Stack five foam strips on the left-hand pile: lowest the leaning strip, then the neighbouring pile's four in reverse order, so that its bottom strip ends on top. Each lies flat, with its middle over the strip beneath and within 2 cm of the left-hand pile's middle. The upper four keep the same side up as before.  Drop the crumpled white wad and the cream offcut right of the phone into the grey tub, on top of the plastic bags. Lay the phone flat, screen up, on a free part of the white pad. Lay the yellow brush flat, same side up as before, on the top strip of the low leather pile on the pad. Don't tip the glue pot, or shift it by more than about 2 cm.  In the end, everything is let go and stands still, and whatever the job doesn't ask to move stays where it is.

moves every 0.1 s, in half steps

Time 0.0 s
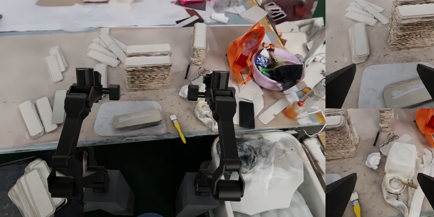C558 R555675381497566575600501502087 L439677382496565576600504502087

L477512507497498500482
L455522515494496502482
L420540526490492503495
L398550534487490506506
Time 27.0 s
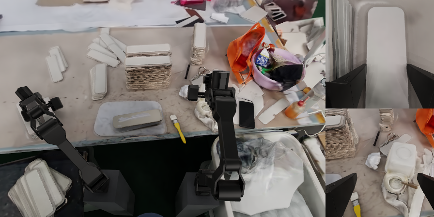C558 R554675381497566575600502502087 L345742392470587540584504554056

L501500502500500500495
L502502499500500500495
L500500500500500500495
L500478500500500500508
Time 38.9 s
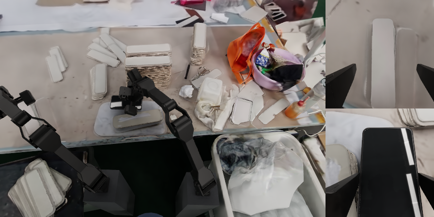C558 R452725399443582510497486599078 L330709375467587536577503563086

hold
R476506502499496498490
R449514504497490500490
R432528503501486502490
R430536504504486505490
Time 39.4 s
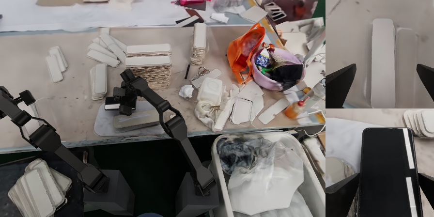C558 R441729399442582506491486599078 L330709375467587536577503563086

R454540502501492502490
R480538498497498497490
R497528497
R500520497496500498490
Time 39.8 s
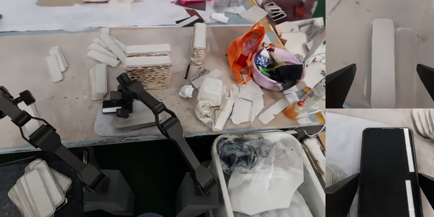C558 R438736399443582504488487598078 L330709375467587536577503563086

R500512497
R497504500
hold
hold
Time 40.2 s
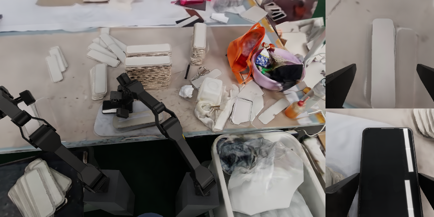C558 R437736399443582503488488599078 L330709375467587536577503563086

hold
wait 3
R499500498500500500514
R500500497500500500509
R500500497500500500507
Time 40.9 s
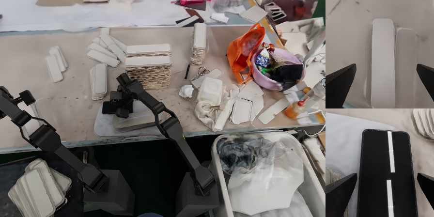C558 R437736399443582504488487598086 L330709375467587536577503563086

hold
R501476502504500502500
R500450503507500505500
R520444496500508497464
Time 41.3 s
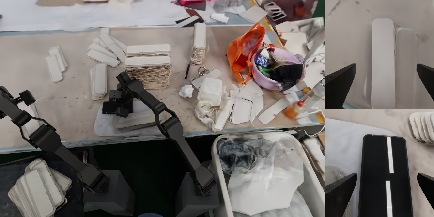C558 R437732399442581505488486598086 L330709375467587536577503563086

R542450491494518487464
R583460480488534476479
R612462471485544470500
R631474466485552473506
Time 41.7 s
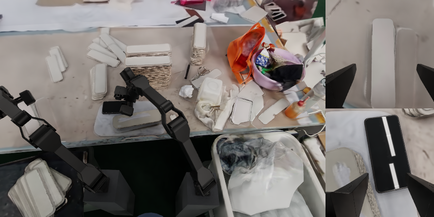C558 R455722394458590510511494599051 L330709375467587536577503563086

R634486463486556478500
R638504462486562483500
R638514462485566489500
R638520462485566492500
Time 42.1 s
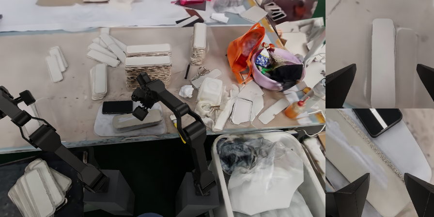C558 R484723387475596515551500586049 L330709375467587536577503563086

R636522463486564493500
R636522463486564493500
R635522462486564493500
R618518466488554495500
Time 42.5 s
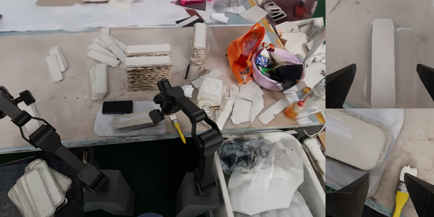C558 R509727379485598515580503560049 L330709375467587536577503563086

R600516470489546493500
R565510481493530495500
R539506488496520498500
R519502494498508501500
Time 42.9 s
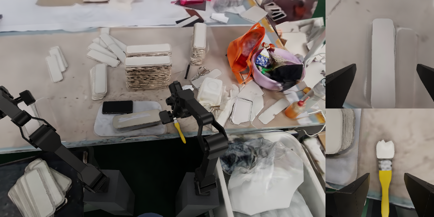C558 R525729375492599512592502539049 L330709375467587536577503563086

R507500496
hold
hold
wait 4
R497524497500498500500
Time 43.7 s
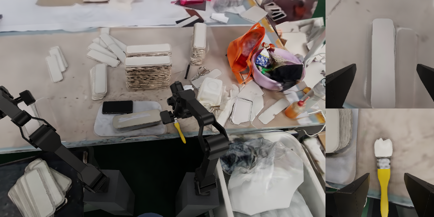C558 R525729374492599512592503538049 L330709375467587536577503563086

R496546493500496500500
R498554494
R500550497
R500536500
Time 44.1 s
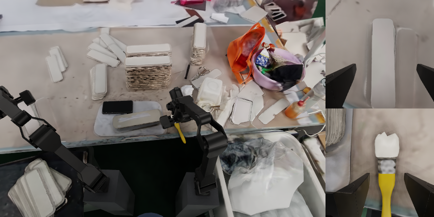C558 R525739373491599512592503540049 L330709375467587536577503563086

R500526500
R500512500
R502506499
R500506500
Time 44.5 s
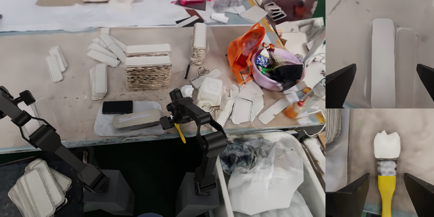C558 R525740373491599513592503540049 L330709375467587536577503563086

R499504498
R499506498
R500506500
R500506497
R500506500
R500500497
R500494497
R500496500499500498495
R500498500500500500495
R498500501502500499494
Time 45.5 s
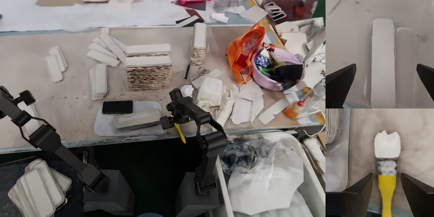C558 R525740373491599512592503540042 L330709375467587536577503563086

R500502500500500500494
R500500500500500500494
R500500500500500500494
R500500500500500500494
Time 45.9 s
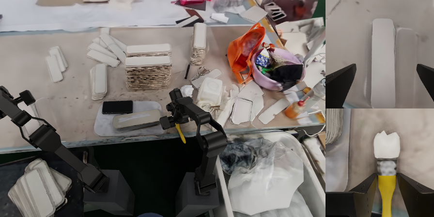C558 R525740373491599512592503540030 L330709375467587536577503563086

R500500500500500500494
R500500500500500500494
R501500502500500500494
R500500500500500500494
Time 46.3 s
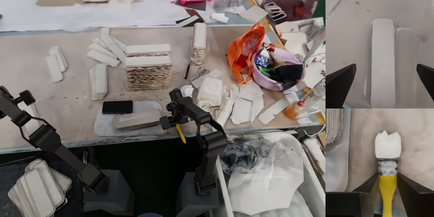C558 R525740373491599512592503540024 L330709375467587536577503563086

R500500500500500500495
R500502500500500500495
R500472500500500500507
R502444499
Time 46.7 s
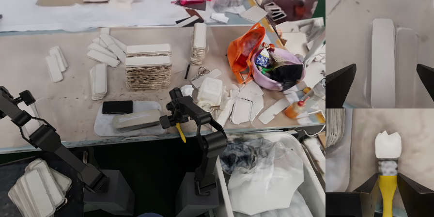C558 R525737373491599512592503540024 L330709375467587536577503563086

R487424500500496500500
R473424496499492498500
R452444502500472500500
R442468502500454500500
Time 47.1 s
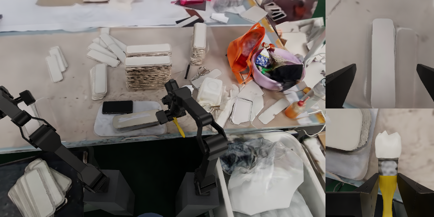C558 R518724374491599511586503551024 L330709375467587536577503563086

R414488504502434499500
R390496504503424500500
R379498503500420500500
R380496504500420500500
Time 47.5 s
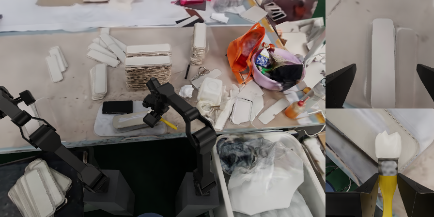C558 R498723375486599506555502584024 L330709375467587536577503563086

R380496504502422499500
R382498503502422499500
R389498502500426500500
R398498503500428500500
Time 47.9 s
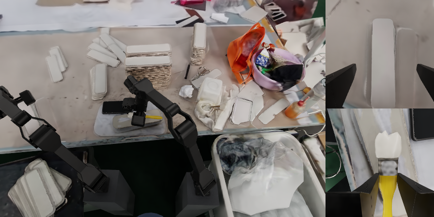C558 R470723376486599497497503600024 L330709375467587536577503563086

R424504504501446502500
R449510501502464499500
R473528502500484500500
R488542502
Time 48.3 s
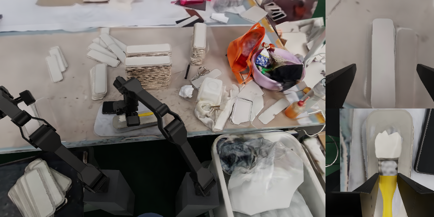C558 R461727376487599494475503597024 L330709375467587536577503563086

R496540501
R498526501
R500512500
R499504498
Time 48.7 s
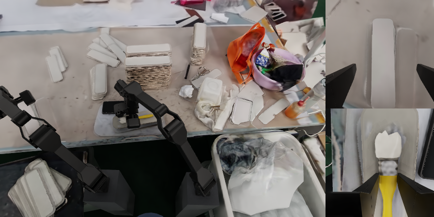C558 R461732376487599494475503597024 L330709375467587536577503563086

hold
hold
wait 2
R500500500500500500527
R498500501500500500527
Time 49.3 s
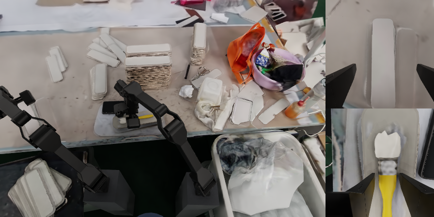C558 R460731376486599494475503597044 L330709375467587536577503563086

R498498501500500500516
hold
R503476500
R503450500
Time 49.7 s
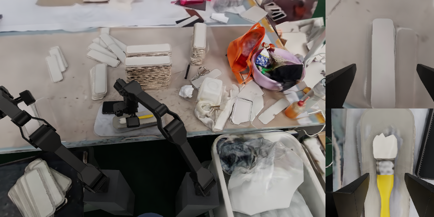C558 R460728377486599494475502597050 L330709375467587536577503563086

R516438507501510502536
R530442514501522502536
R553456529501542504523
R569466536501558507500
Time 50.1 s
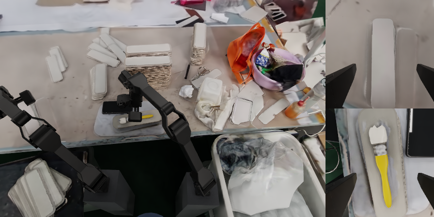C558 R468718380483599497495502600087 L330709375467587536577503563086

R586470545502570509500
R591470546502572509500
R594472549502574509500
R596476552502574509500
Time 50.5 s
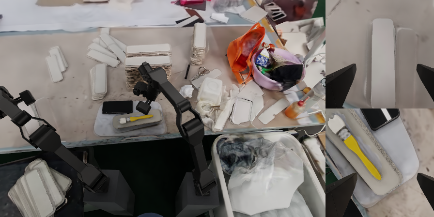C558 R488712390479597508544502590086 L330709375467587536577503563086

R599482558505572506500
R604486561507572505500
R611494569511568501500
R617500577516564497500
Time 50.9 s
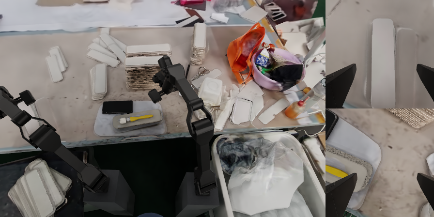C558 R511710402485596524581498558086 L330709375467587536577503563086

R620508580519562494500
R617512579519560494500
R599514568515550496500
R583512558513542497500
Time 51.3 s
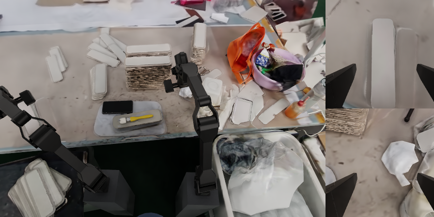C558 R533712415501593537597490523086 L330709375467587536577503563086

R555508540509528498500
R535506526506518498500
R515502511502508499500
R504500505
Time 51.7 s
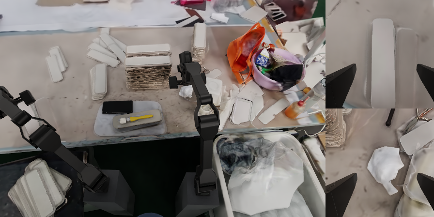C558 R539713420506591540599488512086 L330709375467587536577503563086

hold
hold
hold
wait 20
R503502510502488496460
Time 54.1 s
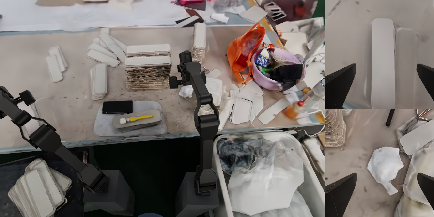C558 R539713420506591540598488513078 L330709375467587536577503563086

R508508522504476492460
R509510532505466488460
R508512535504462486460
R508510538504462486473
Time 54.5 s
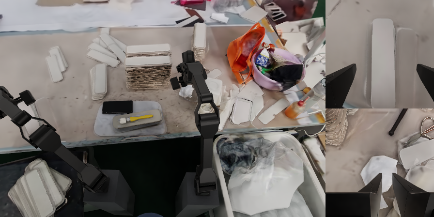C558 R541715426504590544593481531014 L330709375467587536577503563086

R508512535504462486487
R508512535504460486500
R508512535504460486500
R508512535504460486500
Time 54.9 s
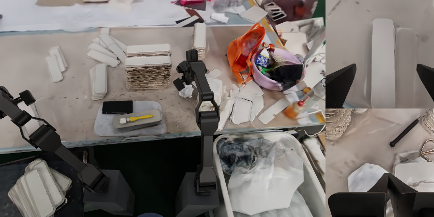C558 R542717434498588547577471557000 L330709375467587536577503563086

R508512535504462486500
R508512535504462486500
R508512535505460488500
R507516530505462488500
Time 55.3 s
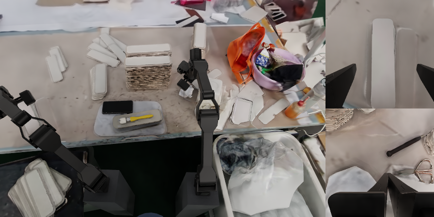C558 R543720442493587548556464574000 L330709375467587536577503563086

R506514526504464486500
R504536520502478490500
R502554514500490497500
R501566507
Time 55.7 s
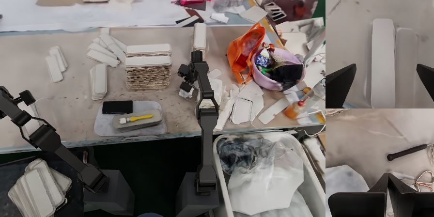C558 R543726445490587548543460581000 L330709375467587536577503563086

R500564503
R497538487
R490520472
R488512461
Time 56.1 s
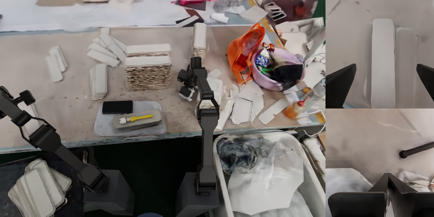C558 R543734443490587549543460581000 L330709375467587536577503563086

R485508455
R489500462
R494490474
R498456491
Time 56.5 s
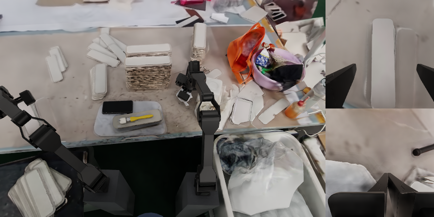C558 R540733436489587548543461581000 L330709375467587536577503563086

R503432503
R498434501501508502540
R496454493500514503540
R495480488498524504540
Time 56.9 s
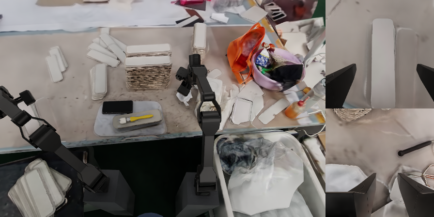C558 R540722435491587548549461578039 L330709375467587536577503563086

R497488490500530506540
R497494487498538507538
R496494485498540507527
R493494477498552510505
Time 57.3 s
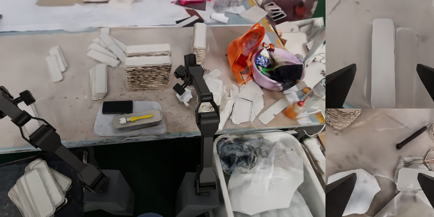C558 R540721432501587548569465563087 L330709375467587536577503563086

R490496472498562513500
R487496466499570514500
R486494465499574514500
R487492463496576514500
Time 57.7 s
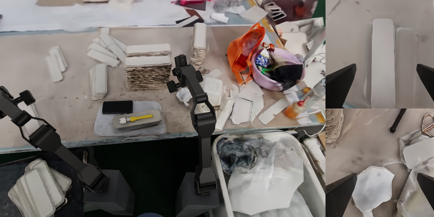C558 R538719425516589543593472522086 L330709375467587536577503563086

R487492463496576514500
R491496468498566513500
R492496472498556510500
R494498481498536507500
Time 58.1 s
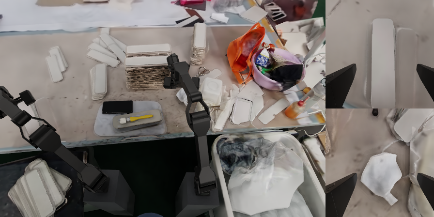C558 R537719418526591532596479484086 L330709375467587536577503563086

R495498488498522504500
R498500494498510501500
hold
hold
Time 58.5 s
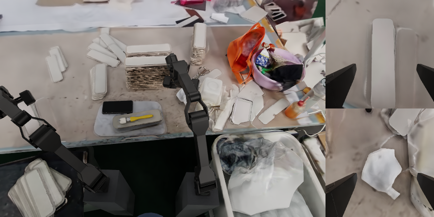C558 R536718416528592528594480473086 L330709375467587536577503563086

hold
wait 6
R503508500504508507500
R503518500506516513500
R506526500511528525500
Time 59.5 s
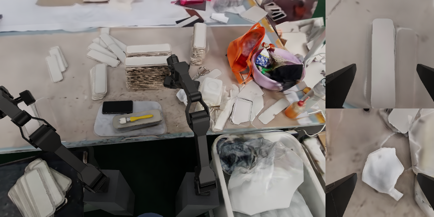C558 R537721415524593529593486466086 L330709375467587536577503563086

R504530499511534532500
R503534500509528526500
R503536500506518516500
R500530500502508506500
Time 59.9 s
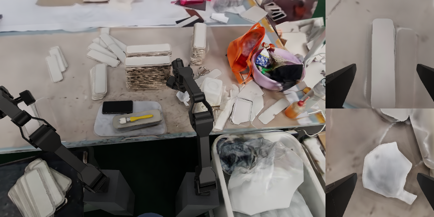C558 R538728415516594530587501450086 L330709375467587536577503563086

R500526500
R500514500
R500506500
hold
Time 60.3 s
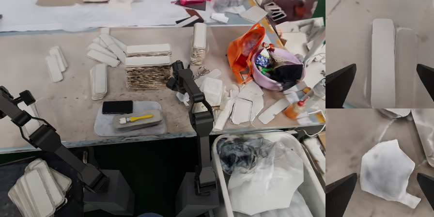C558 R538731415516594530586502450086 L330709375467587536577503563086

hold
R496512498
R495524497
R495532497
R499534498
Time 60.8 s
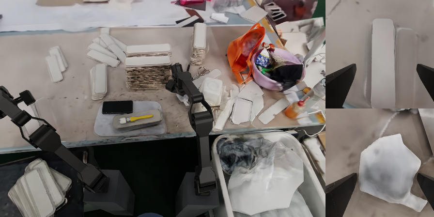C558 R537736414516594531587502450086 L330709375467587536577503563086

R500530500
R498528501
R498516501
R500506500
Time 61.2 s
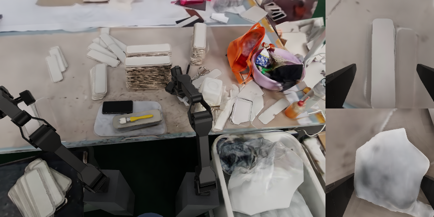C558 R537740414516594531586502450086 L330709375467587536577503563086

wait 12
R500496500
R500494500
R498496501501500502495
R500496503501500502495
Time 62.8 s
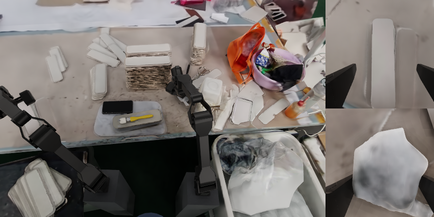C558 R537740414516594530586502450081 L330709375467587536577503563086

R498498501500500500495
R498494501502500499495
R498496501502500499495
R498498501500500500495
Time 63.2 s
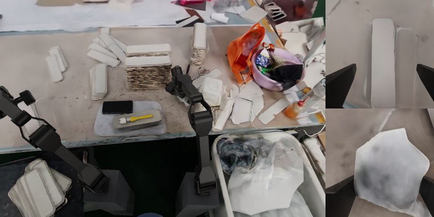C558 R537739414516594531586502450075 L330709375467587536577503563086

R500496503500500500495
R500498500500500500495
R499472498500500500507
R502444499
